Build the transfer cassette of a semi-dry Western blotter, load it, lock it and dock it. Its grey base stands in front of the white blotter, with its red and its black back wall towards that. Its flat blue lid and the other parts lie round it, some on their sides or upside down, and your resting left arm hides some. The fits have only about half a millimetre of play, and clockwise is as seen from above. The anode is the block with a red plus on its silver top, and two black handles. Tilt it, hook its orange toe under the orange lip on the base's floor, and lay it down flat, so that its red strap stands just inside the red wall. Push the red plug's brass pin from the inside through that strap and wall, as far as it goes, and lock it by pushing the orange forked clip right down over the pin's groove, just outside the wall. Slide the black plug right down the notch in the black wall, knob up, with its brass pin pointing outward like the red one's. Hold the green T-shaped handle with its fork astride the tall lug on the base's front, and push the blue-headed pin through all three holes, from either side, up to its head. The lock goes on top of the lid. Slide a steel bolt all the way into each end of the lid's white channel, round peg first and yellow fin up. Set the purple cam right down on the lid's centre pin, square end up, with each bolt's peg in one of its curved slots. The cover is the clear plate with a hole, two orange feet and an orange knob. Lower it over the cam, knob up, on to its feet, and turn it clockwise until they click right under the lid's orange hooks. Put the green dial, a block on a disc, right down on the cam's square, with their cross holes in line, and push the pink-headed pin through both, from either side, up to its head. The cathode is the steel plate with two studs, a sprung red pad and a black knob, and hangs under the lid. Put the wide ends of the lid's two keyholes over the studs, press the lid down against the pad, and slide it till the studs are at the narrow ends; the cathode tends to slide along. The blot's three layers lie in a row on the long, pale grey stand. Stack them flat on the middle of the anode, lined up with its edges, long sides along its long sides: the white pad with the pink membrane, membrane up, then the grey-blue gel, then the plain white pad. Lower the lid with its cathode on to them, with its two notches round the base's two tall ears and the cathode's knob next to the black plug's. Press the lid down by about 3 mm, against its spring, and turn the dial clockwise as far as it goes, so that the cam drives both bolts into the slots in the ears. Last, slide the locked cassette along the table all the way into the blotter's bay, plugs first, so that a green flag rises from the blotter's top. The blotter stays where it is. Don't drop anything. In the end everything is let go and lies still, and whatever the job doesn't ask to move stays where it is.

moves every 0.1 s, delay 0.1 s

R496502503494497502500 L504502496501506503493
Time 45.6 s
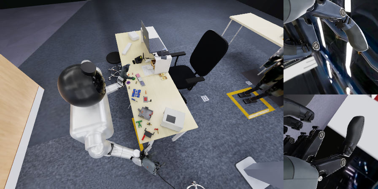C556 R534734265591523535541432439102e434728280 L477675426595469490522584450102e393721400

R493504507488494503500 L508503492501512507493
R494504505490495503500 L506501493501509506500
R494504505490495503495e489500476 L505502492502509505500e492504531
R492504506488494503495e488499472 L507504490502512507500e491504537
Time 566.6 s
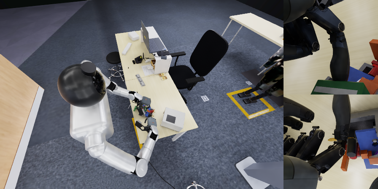C556 R508755333466594501505500600038e493706252 L509752373500600492400500501018e426714410

L499505501
L499504501
L499503501e502499506
L499503501e502499506
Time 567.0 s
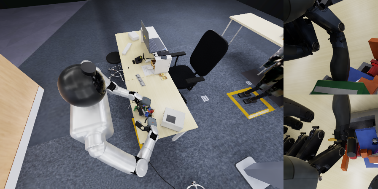C556 R508755333466594501505500600038e493706252 L510753373500600491400500501018e426714410

L500502501
L500502501
L500502501
hold
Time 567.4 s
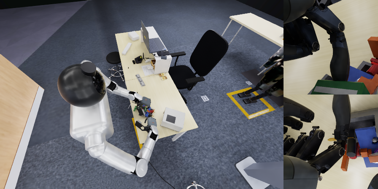C556 R508755333466594501505500600038e493706252 L509753373500600492400500502018e427714412

hold
hold
L500501501501506500490
L500501501500511500490
L500501501500512500490
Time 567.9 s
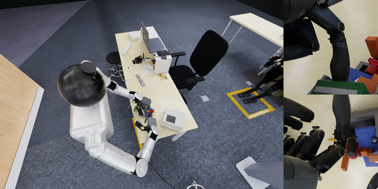C556 R508755333466594501505500600038e493706252 L509754373500600492400500508018e427713413

L500501501501512500490
L500500501501512500490
L499500501500512500490
L499500502500512501490
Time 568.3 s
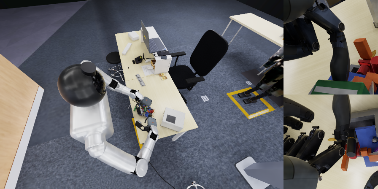C556 R508755333466594501505500600038e493706252 L509754373499600492403501525018e431711418

L500501502501512501490e512490515
L500501501501512500490e513490514
L500501501501512500490
L500501502501512500490
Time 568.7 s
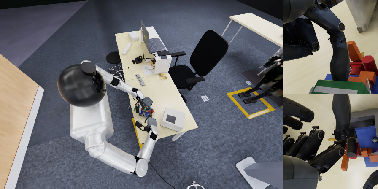C556 R508755333466594501505500600038e493706252 L509754373497600493409501542018e435708424

L500500502500512500490
L500500502501512500490
L500501501501512500490
L500501501501512500490
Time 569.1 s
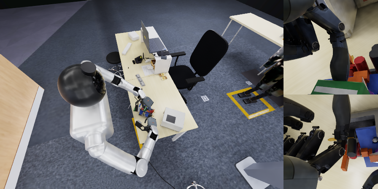C556 R508755333466594501505500600038e493706252 L509753373496600493419501558018e439704426

L500501502501512500490
L500501501501512500490
L500501501501512500490
L500501501501512500490
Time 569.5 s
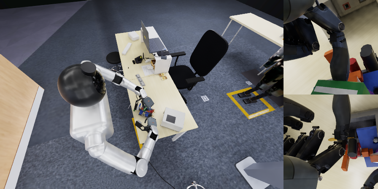C556 R508755333466594501505500600038e493706252 L509754374495600494431501572018e443700426

L501501501501512501490
L501500500501511500490
L500500500502510499490
L500501500502510498490
